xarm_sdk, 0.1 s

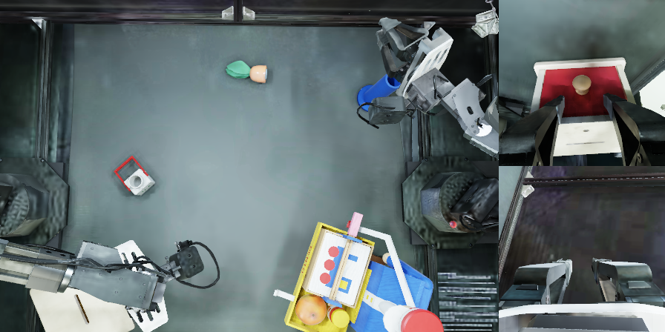R 281 -241 262, 80 53 -26, 21 15 97, 22. L -155 207 97, -15 30 -94, -90 -43 0, 42. Camera -7 3 835, 11 -4 -99, -1 -100 4
right.set_servo_cartesian([281.1, -241.3, 262.1, 105.0, 0.6, 123.7])
right.set_gripper_position(282)
left.set_servo_cartesian([-155.3, 206.8, 96.8, 179.8, 19.5, -64.7])
left.set_gripper_position(552)

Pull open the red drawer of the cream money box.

right.set_servo_cartesian([281.1, -241.4, 262.0, 105.0, 0.6, 123.7])
right.set_gripper_position(286)
left.set_servo_cartesian([-153.0, 208.8, 94.1, 180.7, 20.2, -63.3])
left.set_gripper_position(561)
